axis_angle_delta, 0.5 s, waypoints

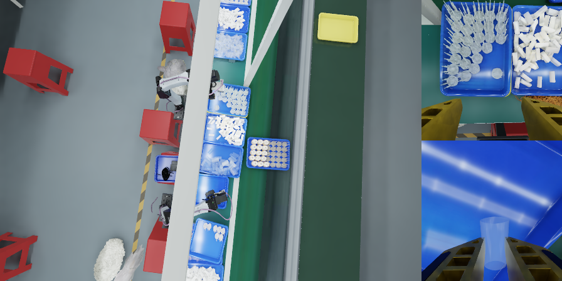R 336 -254 93, -1 0 -100, 42 -91 0, 19. L 273 446 293, 44 -2 -90, 1 -100 3, 60. Camera 303 -4 1453, -1 11 -99, 99 12 0

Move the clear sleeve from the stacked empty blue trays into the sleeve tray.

right position: 0.4 1.2 0.5; rotation: 0.56 -0.83 -0.05 0.8; gripper: 1.7
left position: 0.0 0.0 0.0; gripper: 6.0
